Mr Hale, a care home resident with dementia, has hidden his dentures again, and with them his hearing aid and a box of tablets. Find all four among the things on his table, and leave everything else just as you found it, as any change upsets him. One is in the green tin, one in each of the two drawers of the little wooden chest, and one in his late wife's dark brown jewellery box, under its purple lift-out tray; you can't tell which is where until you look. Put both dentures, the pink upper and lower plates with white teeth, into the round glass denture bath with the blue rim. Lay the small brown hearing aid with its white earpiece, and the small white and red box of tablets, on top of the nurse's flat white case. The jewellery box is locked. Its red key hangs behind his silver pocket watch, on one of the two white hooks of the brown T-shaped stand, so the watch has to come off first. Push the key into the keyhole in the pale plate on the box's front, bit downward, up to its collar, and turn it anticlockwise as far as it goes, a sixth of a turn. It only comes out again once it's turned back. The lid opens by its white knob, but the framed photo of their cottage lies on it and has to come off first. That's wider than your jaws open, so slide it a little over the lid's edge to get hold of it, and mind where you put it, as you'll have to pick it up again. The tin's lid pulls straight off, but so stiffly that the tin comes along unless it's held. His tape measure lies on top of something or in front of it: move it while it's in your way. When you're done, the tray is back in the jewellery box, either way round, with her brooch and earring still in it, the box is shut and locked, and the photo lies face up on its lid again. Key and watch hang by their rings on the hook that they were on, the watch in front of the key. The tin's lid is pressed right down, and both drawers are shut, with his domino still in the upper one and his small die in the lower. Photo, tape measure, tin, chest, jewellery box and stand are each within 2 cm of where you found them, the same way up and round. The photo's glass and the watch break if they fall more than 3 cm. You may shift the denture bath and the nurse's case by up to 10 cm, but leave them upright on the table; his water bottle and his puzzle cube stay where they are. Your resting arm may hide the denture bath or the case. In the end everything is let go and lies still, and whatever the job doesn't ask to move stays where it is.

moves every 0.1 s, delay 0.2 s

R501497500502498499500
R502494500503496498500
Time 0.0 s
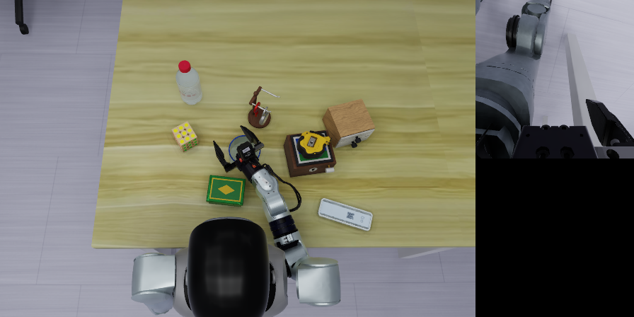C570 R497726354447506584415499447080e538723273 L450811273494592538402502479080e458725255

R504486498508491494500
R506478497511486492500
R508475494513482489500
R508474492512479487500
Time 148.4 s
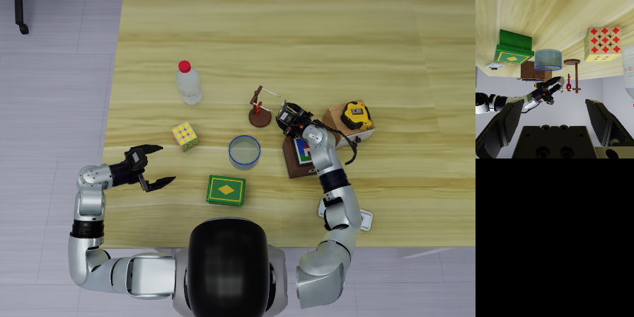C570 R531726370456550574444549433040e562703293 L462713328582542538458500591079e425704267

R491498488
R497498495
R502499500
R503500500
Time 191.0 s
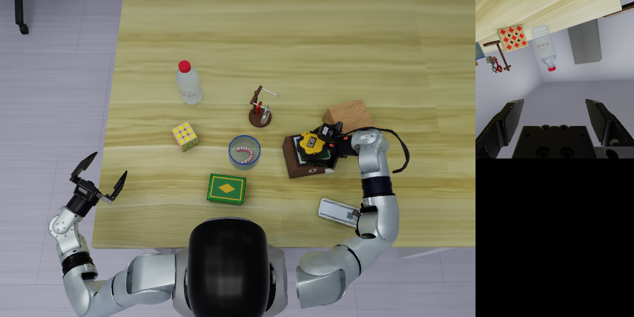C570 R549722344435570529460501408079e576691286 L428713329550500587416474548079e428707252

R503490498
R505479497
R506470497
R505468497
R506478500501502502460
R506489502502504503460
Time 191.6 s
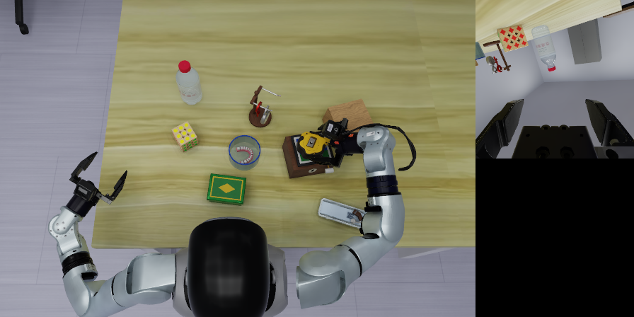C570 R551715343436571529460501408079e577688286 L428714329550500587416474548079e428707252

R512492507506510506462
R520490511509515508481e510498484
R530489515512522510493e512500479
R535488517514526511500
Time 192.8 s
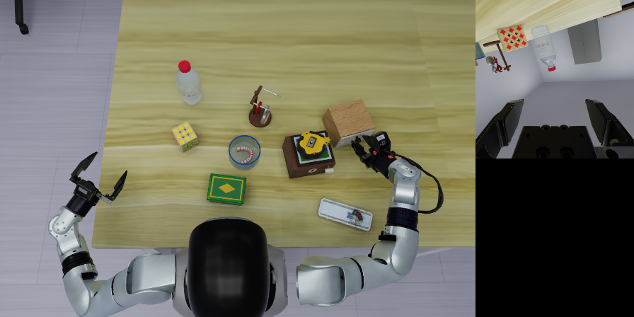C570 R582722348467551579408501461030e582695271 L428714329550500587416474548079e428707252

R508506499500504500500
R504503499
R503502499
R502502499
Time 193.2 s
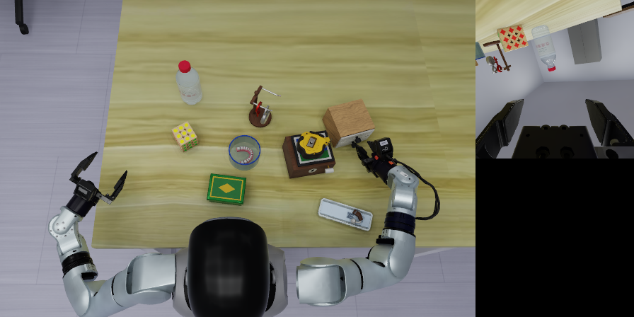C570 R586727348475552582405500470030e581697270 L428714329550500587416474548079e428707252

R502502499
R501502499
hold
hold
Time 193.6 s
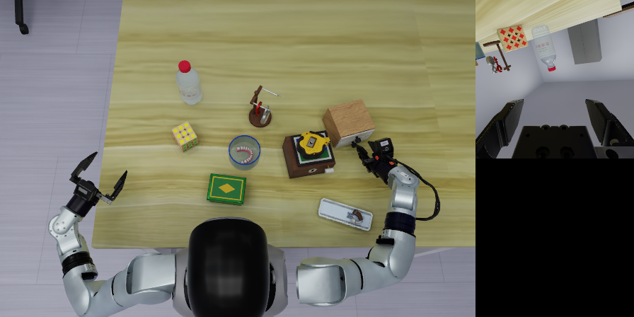C570 R586727347475552582404500471030e581697270 L428714329550500587416474548079e428707252

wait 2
R499504504
R497507509
R496509512
R496511511
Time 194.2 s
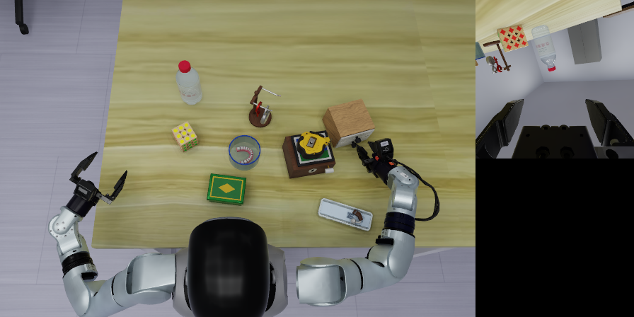C570 R586728348475551582404500471030e581698270 L428714329550500587416474548079e428707252

R496512511
R496512511
R497508507
R499504502
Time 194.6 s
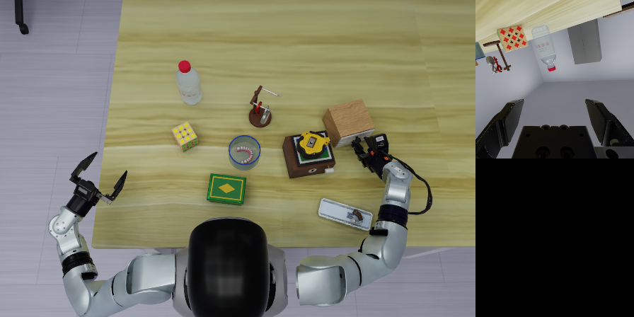C570 R585731353476551583404500472030e579699275 L428714329550500587416474548079e428707252

R498501500
R498500501
R498500501
R498500501
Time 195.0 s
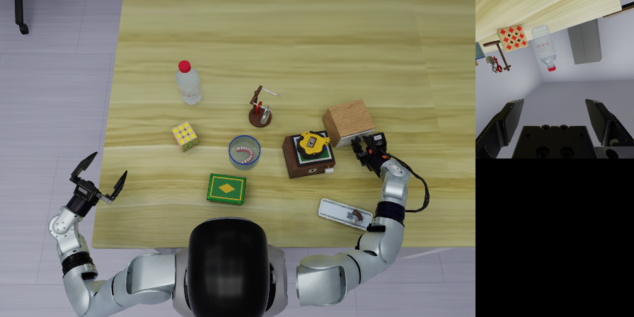C570 R585732354476552582404500472030e578699277 L428714329550500587416474548079e428707252

R498500500
hold
hold
hold
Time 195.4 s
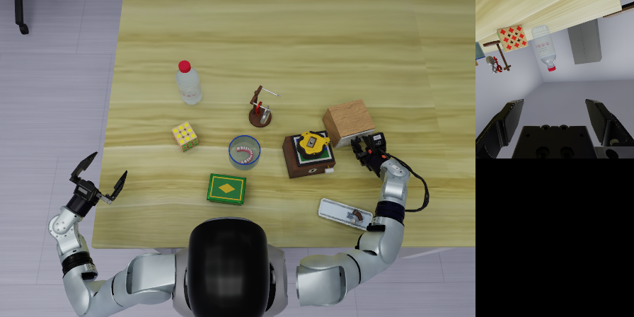C570 R585733354476552582404500471030e578699277 L428714329550500587416474548079e428707252

R500499500500500500479
R500499500500501500479
R500500500500501500489
R501500500500500500494
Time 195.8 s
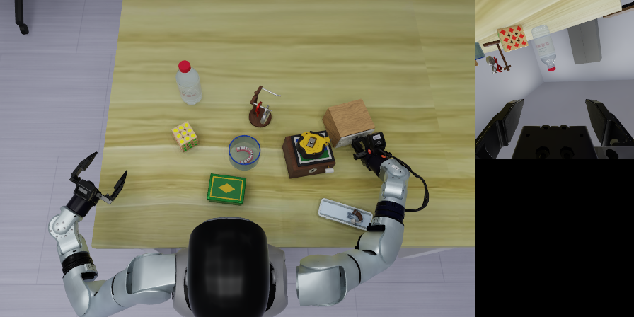C570 R584732354475552582404500471015e578699277 L428714329550500587416474548079e428707252

R501500500500500501494
R501500500500501501494
hold
hold
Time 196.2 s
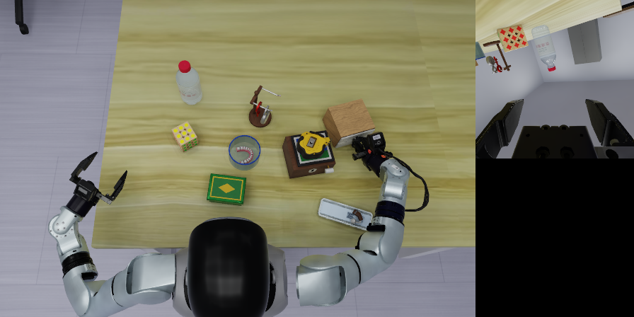C570 R585732354475552582404500471015e578699277 L428714329550500587416474548079e428707252

hold
hold
R503500492
R506500484
R507500478
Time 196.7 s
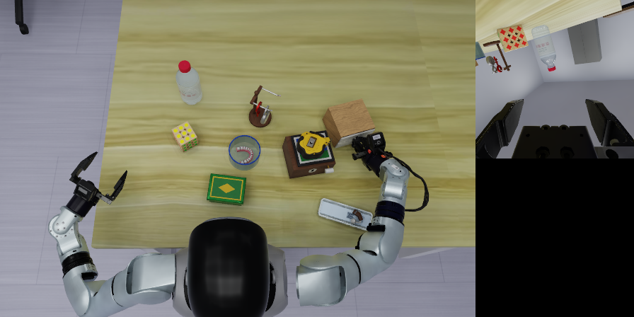C570 R585732353475552582404500471015e578699275 L428714329550500587416474548079e428707252

R507500477
R508500478
R508500478
R508499478
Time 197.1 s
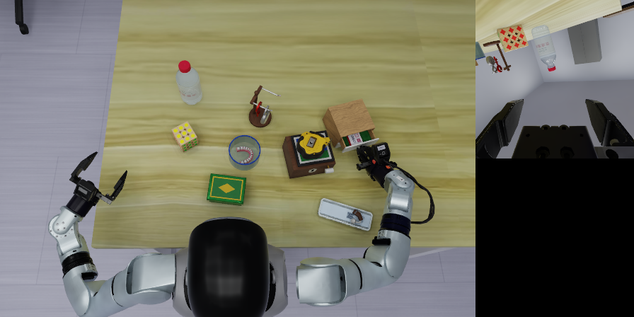C570 R587732345475552582404500471015e581699268 L428714329550500587416474548079e428707252

R508499477
R507500480
R506499484
R504499491
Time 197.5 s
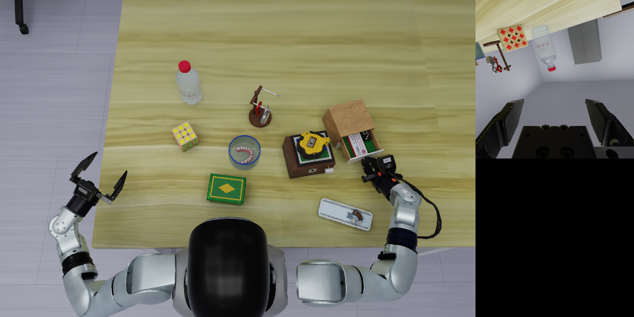C570 R589732338475552582404500472015e582698262 L428714329550500587416474548079e428707252

R503499495
R502500498
R502500498
R502500499
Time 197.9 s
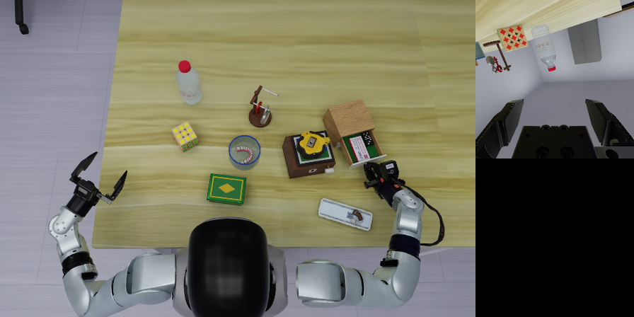C570 R590732335476552582404500472015e582698259 L428714329550500587416474548079e428707252

R502500499
R502500499
hold
hold
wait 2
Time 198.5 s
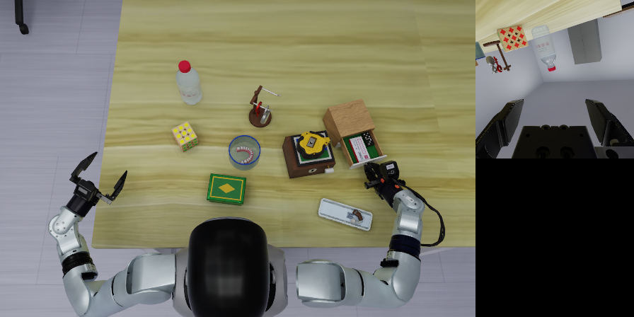C570 R590732335475552582404499472015e582698259 L428714329550500587416474548079e428707252

R501500500500500499514
R500500500500500499512
R500500500500499500508
hold
hold
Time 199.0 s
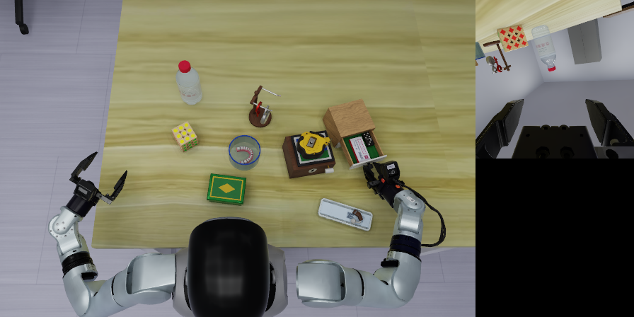C570 R590732335476552582404500472025e582698259 L428714329550500587416474548079e428707252

hold
R499493499
R499486497
R500480496
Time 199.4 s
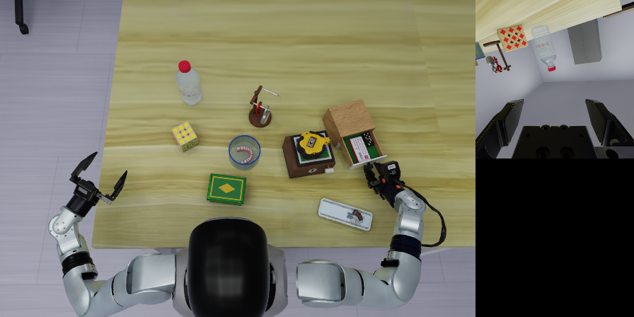C570 R591732335476552582404500471025e583697258 L428714329550500587416474548079e428707252

R500478497
R499481500499499499516
R497486503499496497516
R494486505496492494509
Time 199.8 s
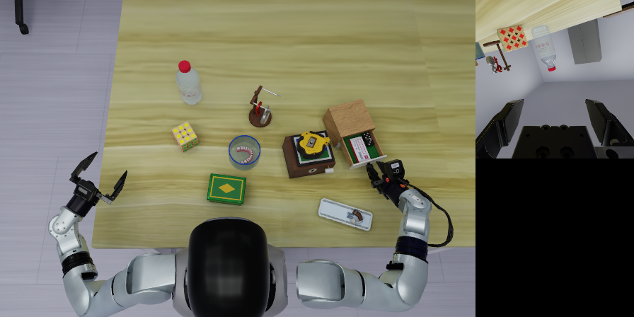C570 R590725334475553581405501470032e584693258 L428714329550500587416474548079e428707252

R492485505493489492500
R493488502489490492500
R494492500486492494500
R495497498485496497500
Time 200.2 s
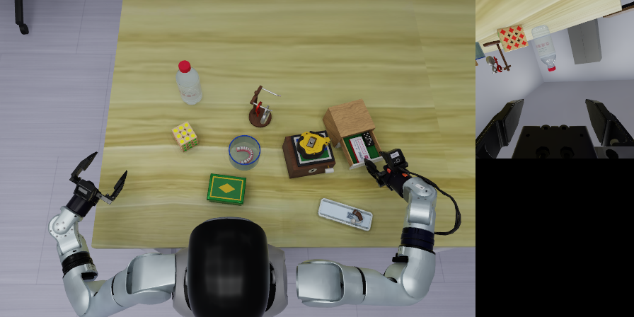C570 R588718337470559575409508458041e585688262 L428714329550500587416474548079e428707252

R497500496484498499500
R498505495484501501500
R499505496484503502500
R499508496484505502500
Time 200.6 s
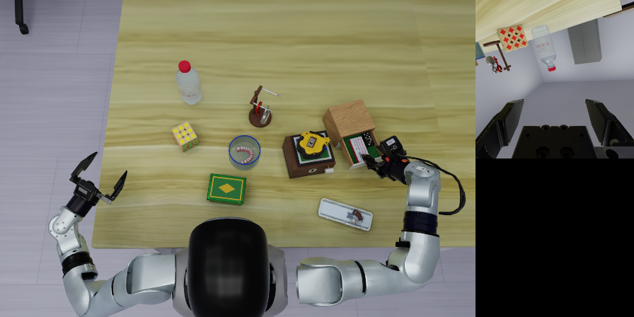C570 R585715338467568565412503452041e585683267 L428714329550500587416474548079e428707252

R498510497484505503500
R498513498484506502500
R499514500484507501500
R500516501484509498500
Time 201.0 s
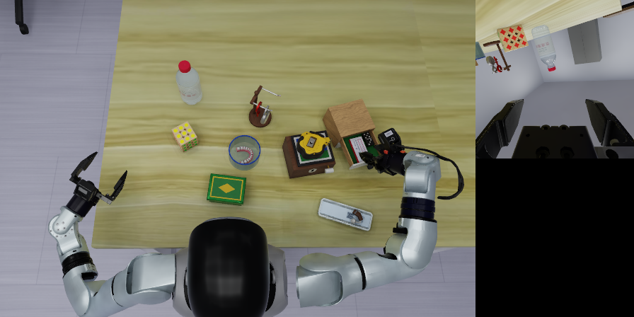C570 R583715338467578554410492457041e584681275 L428714329550500587416474548079e428707252

R502517503484509495500
R506516504486509491500
R510515504487509489500
R513513503489508488500
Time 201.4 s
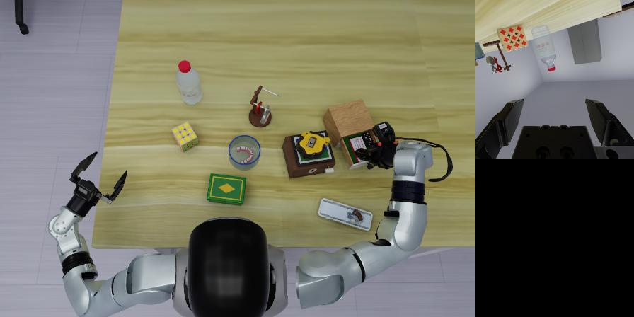C570 R583719340472585545407488465041e581681282 L428714329550500587416474548079e428707252

R513510503491506487500
R511507502494504490500
R508505501496503492500
R504503501498502496500
